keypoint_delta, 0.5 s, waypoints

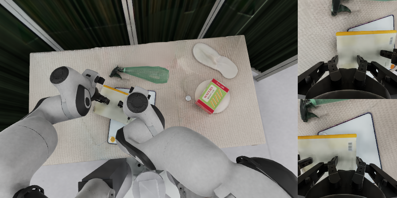R -85 908 102, -15 99 3, 90 15 -40, 56. L -235 907 155, 18 98 -9, 90 -20 -39, 57. Camera 985, 0 98 17, 100 0 0

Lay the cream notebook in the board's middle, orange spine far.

R551515483487494484487500515 L569521445505501527504499496
